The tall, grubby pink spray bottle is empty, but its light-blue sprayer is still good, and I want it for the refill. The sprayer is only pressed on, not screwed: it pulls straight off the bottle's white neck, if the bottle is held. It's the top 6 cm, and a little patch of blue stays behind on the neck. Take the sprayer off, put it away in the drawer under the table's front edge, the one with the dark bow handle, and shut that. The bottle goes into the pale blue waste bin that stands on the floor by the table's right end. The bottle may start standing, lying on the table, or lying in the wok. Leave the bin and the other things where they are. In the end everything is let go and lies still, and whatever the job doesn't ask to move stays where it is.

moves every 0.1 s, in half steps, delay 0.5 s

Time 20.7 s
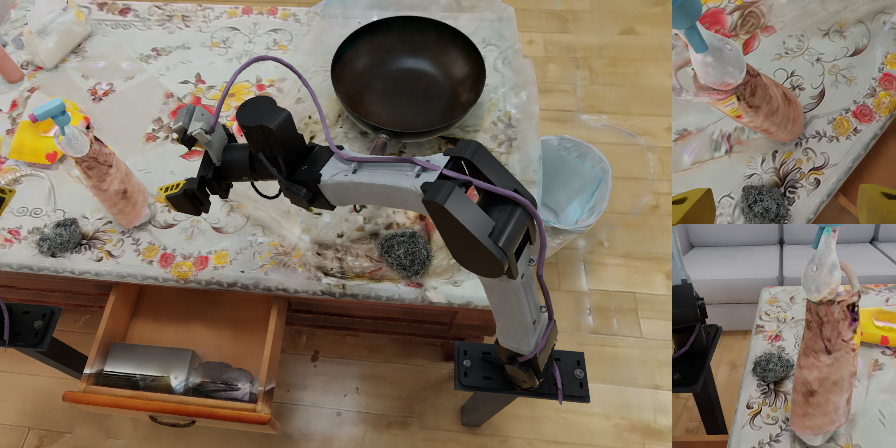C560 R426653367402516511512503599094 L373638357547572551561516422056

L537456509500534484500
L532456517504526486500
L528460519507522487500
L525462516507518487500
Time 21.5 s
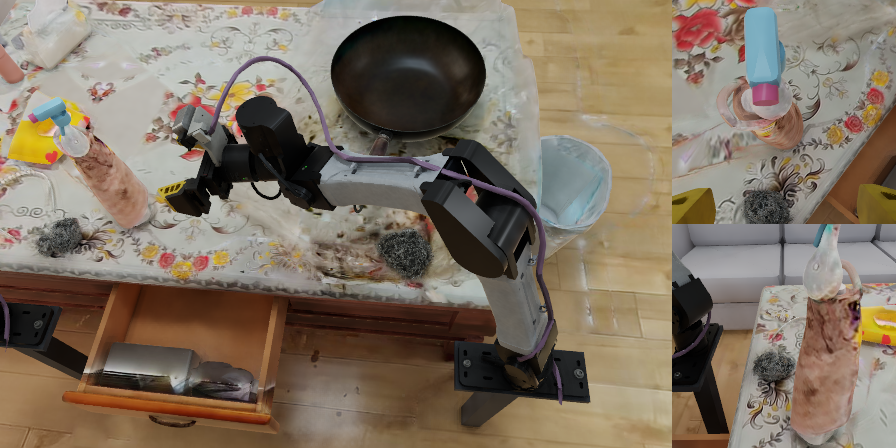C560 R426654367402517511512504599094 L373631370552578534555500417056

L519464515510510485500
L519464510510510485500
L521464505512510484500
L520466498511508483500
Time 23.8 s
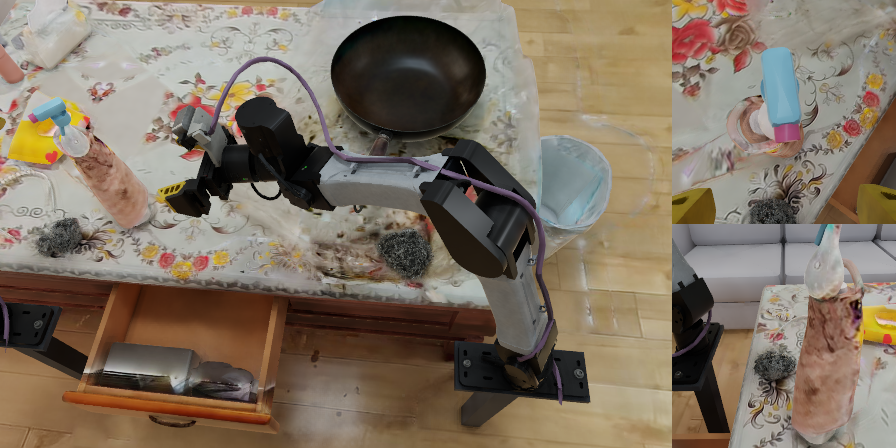C560 R426654367402517511511504599094 L374628374555578531551498414056

L509484504508502493500
L509484504508502493500
L510484506508502493500
L510484506508502493500
L530494518505492497491
L549504528504482498491
L544504531504482498495
L539516542502476499495
L532518546503476501495
L530516538504480498500
L528516535504486498500
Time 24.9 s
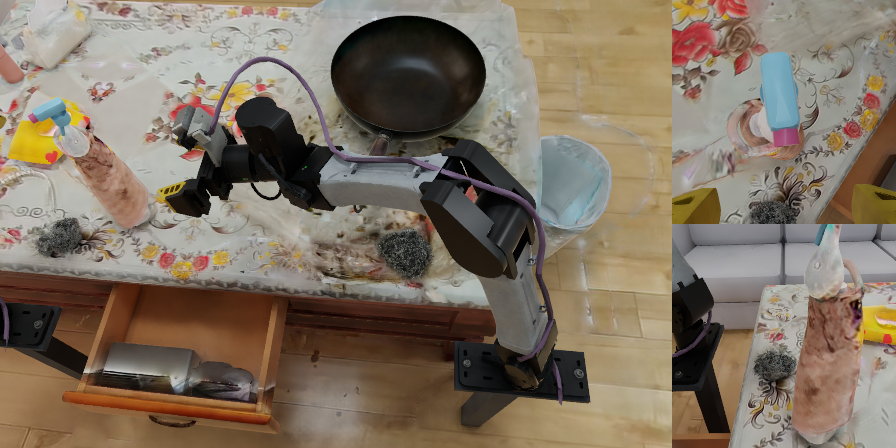C560 R426654367402517511511504599094 L377627373555578531550499414047

L523514533504488495500
L525512530506492494500
L522508524504494495500
L520506521506494494500
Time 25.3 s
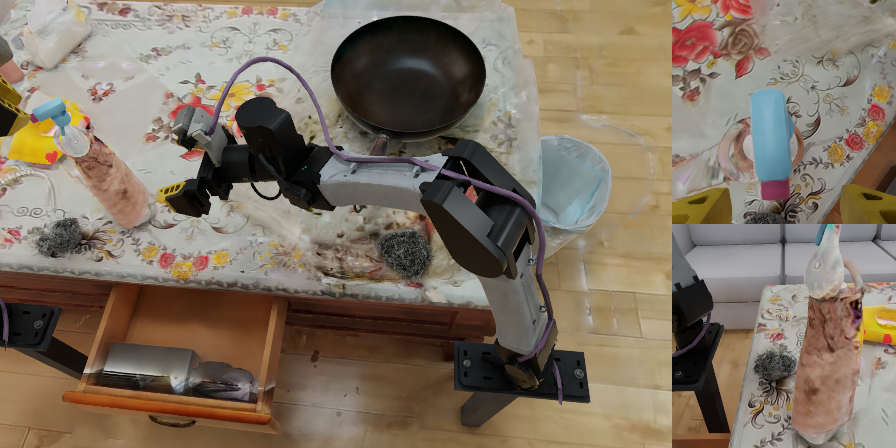C560 R426654367402517511511504599094 L382631376550580533556499417043

L520506521506494494500
L520510521504496495500
L520508521506496494500
L519506519506496494500
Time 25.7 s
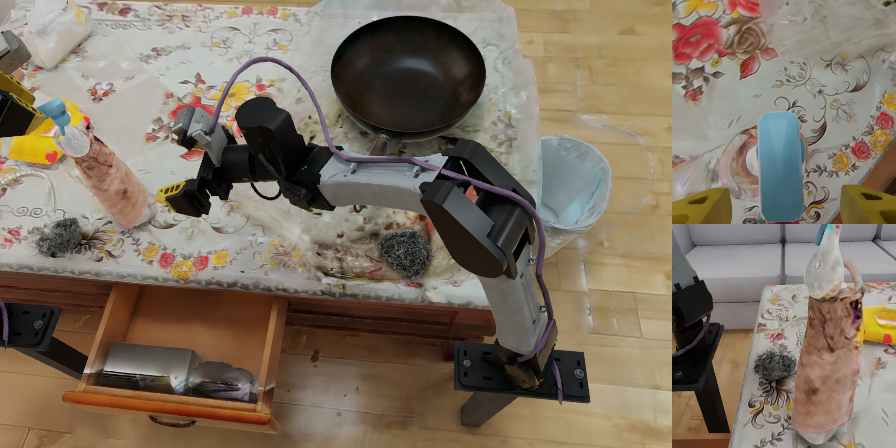C560 R426654367402517511511504599094 L384634379549580535559499419043

L519506517504496495500
L515498515504498495500
L514496513504498495500
L513498511504498495500
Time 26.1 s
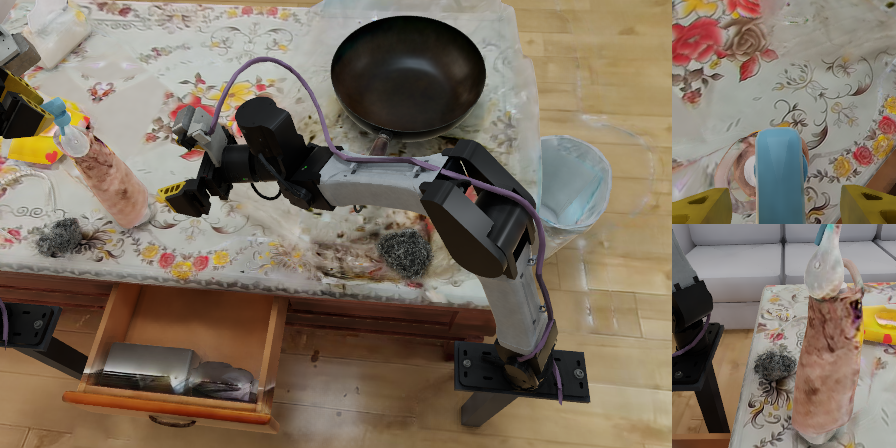C560 R426654367402517511511504599094 L386636380549580535559499420043

L511496512504498495460
L511496512504498495460
L511496512504498495481
L511496512504496495483
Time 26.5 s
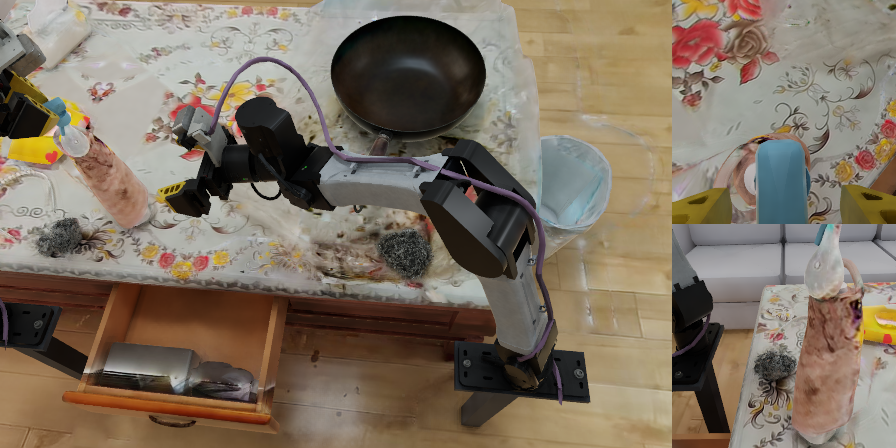C560 R426654367402517511511504599094 L386637381549580536560499420043

L511496512504496495483
L510496510504498495483
L512496509504498495490
L512496509504498495490
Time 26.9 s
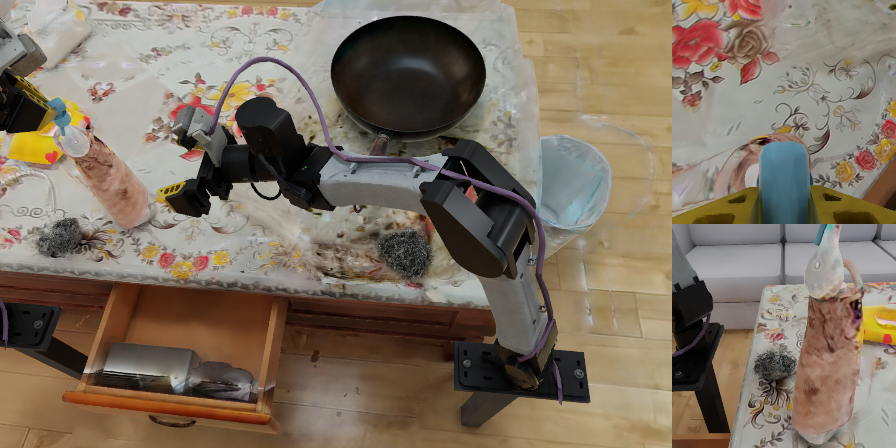C560 R426654367402517511511504599094 L386637381549580536560500420017

L512496509504498495490
L512496509504498495490
L512496509504498495490
L509498509
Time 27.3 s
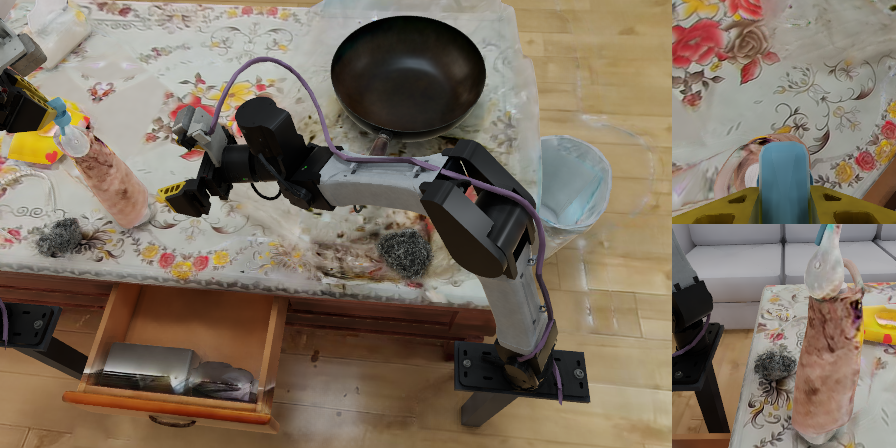C560 R426654367402517511511504599094 L386637381548580536560499420017

L507498508
L507498508
L506498506
L506498506
L506498506
L506498506
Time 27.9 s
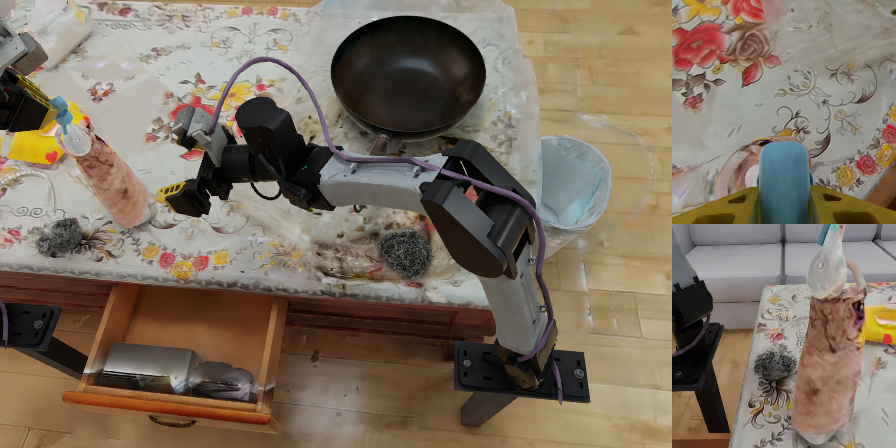C560 R426654367402517511511504599094 L387637381549579537561500421017

L506498506
L505498504
L504498503
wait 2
L503482501
